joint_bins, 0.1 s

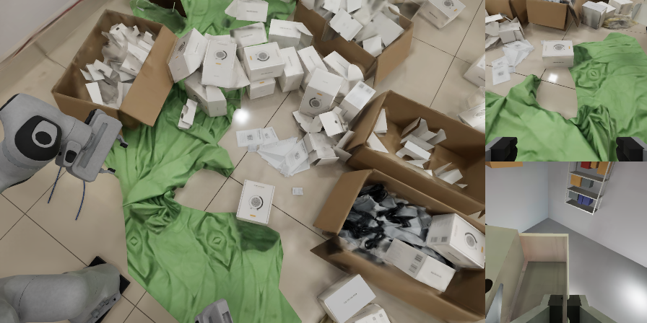R joints 115 20 -29 -148 -78 50 15, 226 -106 355, 63 -34 70, 56 82 -10, 3. L joints 35 -20 -6 -141 -39 109 163, 403 484 340, 17 -55 -82, -95 -30 1, 78. Camera 386 12 1092, 28 18 -94, 56 -83 1

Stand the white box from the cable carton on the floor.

128 132 128 135 138 125 142 4 128 128 128 128 128 128 128 254
